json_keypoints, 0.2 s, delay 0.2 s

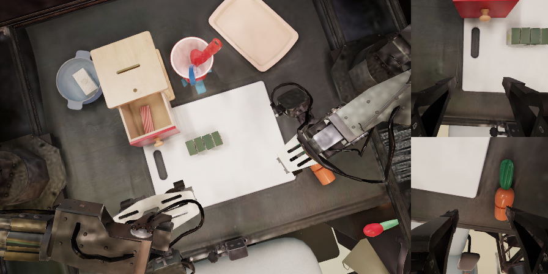R -143 -203 119, -16 0 -99, 24 -97 -4, 63. L -133 115 152, 20 1 -98, 6 -100 0, 63. Camera -108 -5 702, 11 0 -99, -28 -96 -3
{"right": {"points": [-123.4, -203.2, 237.5, -152.7, -162.5, 120.9, -132.8, -242.8, 117.3]}, "left": {"points": [-157.4, 113.7, 269.8, -130.8, 73.2, 152.4, -135.7, 156.3, 152.1]}}

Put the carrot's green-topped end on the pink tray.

{"right": {"points": [-143.9, -250.3, 190.6, -184.4, -218.7, 74.4, -161.4, -299.1, 74.6]}, "left": {"points": [-192.6, 35.8, 290.4, -162.9, -7.1, 174.5, -164.5, 76.7, 173.4]}}
